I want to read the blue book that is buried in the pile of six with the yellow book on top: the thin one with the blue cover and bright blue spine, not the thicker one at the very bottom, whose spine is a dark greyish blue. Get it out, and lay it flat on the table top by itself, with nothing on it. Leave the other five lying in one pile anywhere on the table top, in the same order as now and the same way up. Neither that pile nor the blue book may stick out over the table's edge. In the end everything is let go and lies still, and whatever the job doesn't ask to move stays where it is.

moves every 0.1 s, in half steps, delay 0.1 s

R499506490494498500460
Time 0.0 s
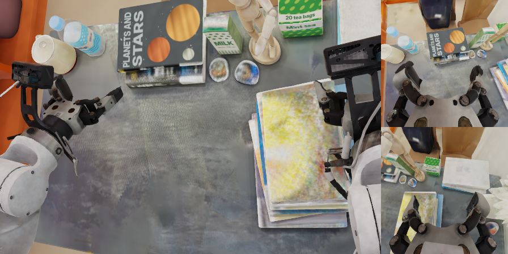C566 R513642294490557582599500513115e526637172 L395639302517559579598501478120e348623185

R497510482490496501460
R495518464482490501460
R492528448472488502460
R495534440468486503460
R494530444472486504460
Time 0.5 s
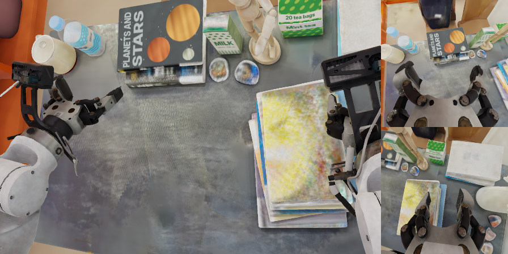C566 R511648284481571568598506521050e529636172 L395639302517559579598501478120e348623185

R501518464482492501460e550482496
R502520472488496499464e555478490
R502524472490494497478
R498526470490494501494
R500520476490496501500e537480489
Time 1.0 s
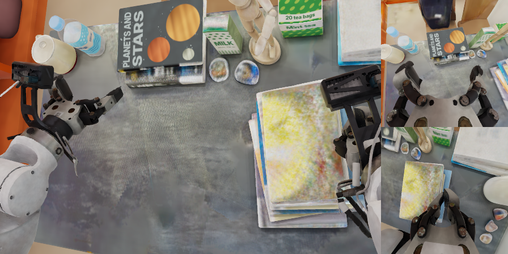C566 R510653276476578558596510526000e537633170 L395639302517559579598501478120e348623185

R503516482492498501500e548476492
R503512490
R501512490
R501512490e529480492
R501514490e537476491
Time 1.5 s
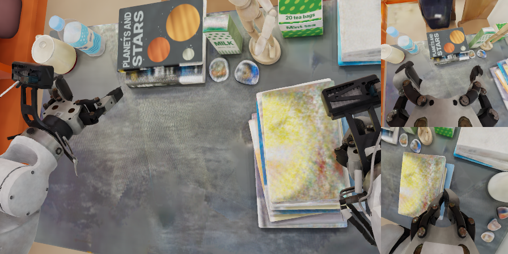C566 R511656273475580555596512526000e544629168 L395639302517559579598501478120e348623185

R503516488
R501514488496498498500
R501508492e516490499
R500502498e514490499
R502500500
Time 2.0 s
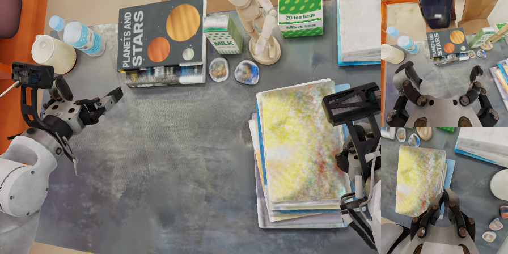C566 R511658272476581554596511527000e548626166 L395639302517559579598501478120e348623185

hold
hold
R504512502 L504502496502504502460
R508522501498498502500 L507506491506506504460
R518548501492496503500 L517512483513514507460
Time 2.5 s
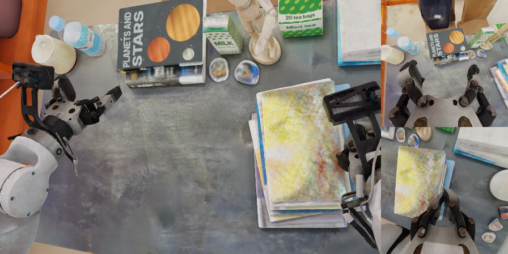C566 R512661272474581553595512528000e549625167 L396639301519556581597503475083e347622183

R526564502488496503500e519488509 L526518474517520511460
R520544500492498501500e521486508 L516518479509514507460
R516544503494498498500 L518520476509516507470
R514558503492496503500 L526518474519522511486
R512544501494498502500 L518522476511514509500
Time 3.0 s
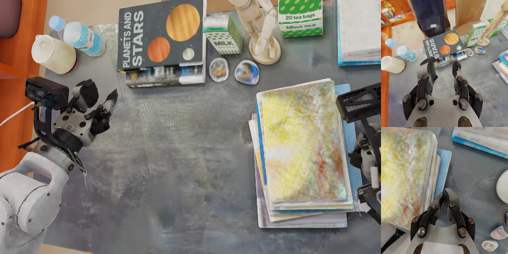C566 R517674273472584546594516529000e550625168 L402642296528546584591515461034e343619176

R498530500 L518526474509514509500
R484530501498498500500 L524520474519520511500
R472528496 L531532463519526513500
R462512499 L529534462517526515500
R456502499 L529530464519526515500
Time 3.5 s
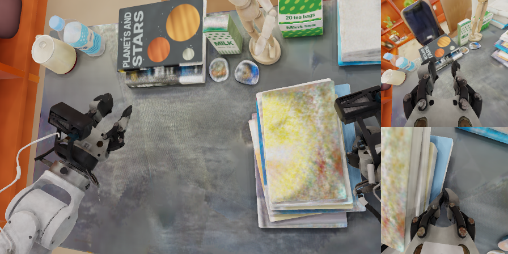C566 R514679273473585545595515529000e549626169 L407646290539535585581531450034e340615171

R441502495 L529530466519526515500
R443502492 L527530466517524513500
R451502492 L524526472515520511500
R461502493 L518522478513514509500
R471502492 L515518483511512507500
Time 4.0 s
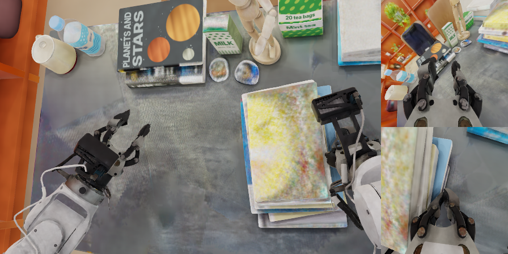C566 R505679273473585546595515529000e546628171 L415651283552525581566548442034e337612170

R477502494 L513514485508512505500
R481504493 L509512487506510506500
R479504494 L507510489506508506500
R481504493 L507508491506506504500
R481504491 L507508491506506504500
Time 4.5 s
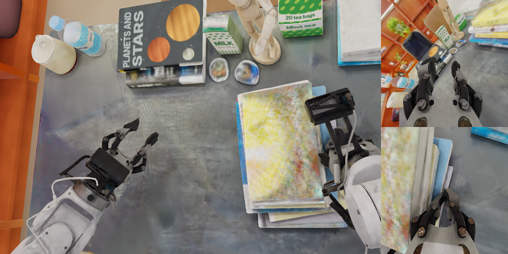C566 R503679273473585546594515529000e545629171 L417653280557523579560554441034e336612171

R485504493 L509508491506508504500
R485504493 L506506496504506504500
R485504493
R487504493
R487504493
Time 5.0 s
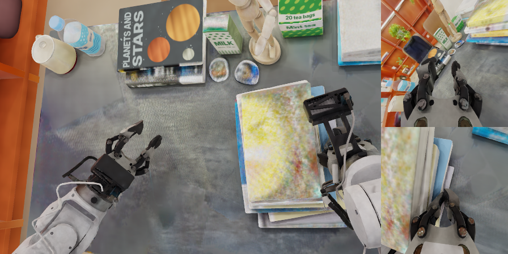C566 R503679273472585546594515529000e545629171 L418654279560521577556557440034e336612172

R487504493
R487504493
R489504493
R489504493
R489504493
R489504493
R489504493
R489504493
R489504493
R489504493
R491504493
R491504493
R496494494498494502500 L504502498502504502500
R502484494500490500500 L508506495506506504500
R512456495500482496500 L515512493513514507500
R518434499502474494500 L521518490517520509500
R519446509506484496500 L512514495511512507500
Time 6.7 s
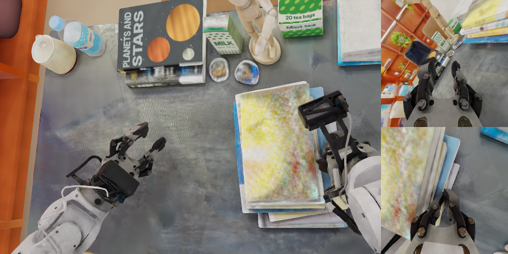C566 R503672270467585540589516542000e549626173 L421656277567518573548565441034e336612174

R509446507504484496500e540470525 L512514495511512507500
R496436498502474494500e549462536 L519514492517518509500
R500436504505476492500 L516516495515516509500
R480448502504474494540 L518516495517518509500
R458452497502466494540e526472554 L525518490521524510500
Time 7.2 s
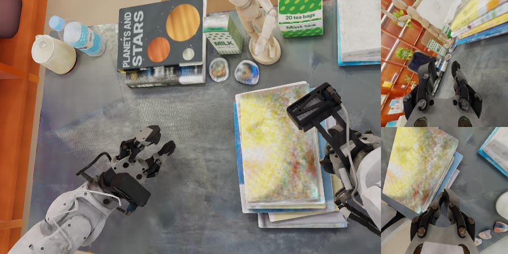C566 R501660270463587533580512559008e556620181 L425659275575514564533576444034e336614179

R440460501504464494540e521472565 L525522490521524512500
R438474503505466492540 L523520492521522512500
R452484502504478494540 L518512495515514507500
R450490504504478496540e498488548 L518512495515514507500
R438494501502472496540e495486559 L523514492519520509500
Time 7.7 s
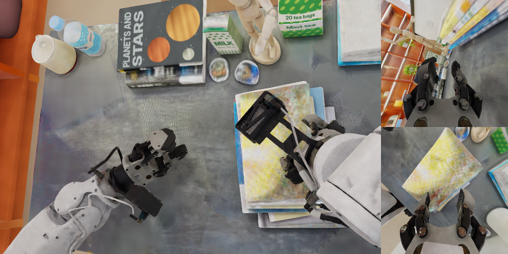C566 R486654269458588524562508578082e556618194 L431664272585512551516587453034e338616185

R452496500502478494538 L518512497515516507500
R446496502504478496524 L518512497513514507500
R436500501504472496510e478492558 L521514492517518509500
R442500501502476496500e486482557 L519512492515516507500
R446498502502476494500 L518512495515516509500
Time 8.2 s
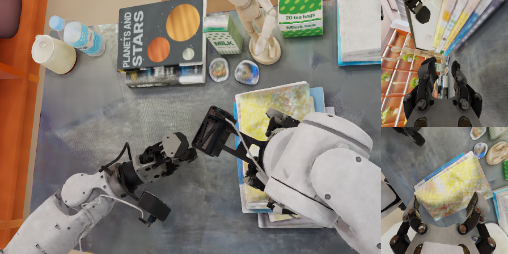C566 R470654267458590514541505591119e551616208 L436668270592513538500594466034e341618191

R436500501502472494500 L521516492519520511500
R442498501502478496500e474484552 L520512496515516507500
R444502502502476496500e478476554 L522512494515516507500
R440506503504470494500 L525516490519522511500
R452504502502478496500 L520510494515516507500
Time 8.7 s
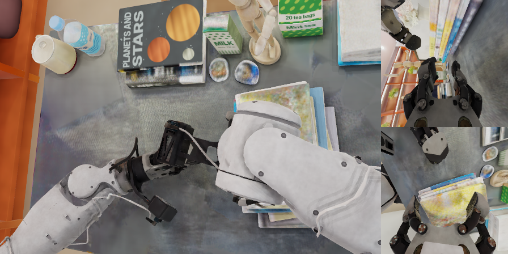C566 R456656267459591505520503598119e545613219 L440672268596517524488597480034e344619196

R462518503502476496500e479476540 L524510498514514505500
R462534503502468494500e478470546 L531518491519520509500
R474548504503470492500 L542516497515518509500
R486550505502476496500 L540510503510512505500
R498540504500486496500e495484516 L532506501506506502500
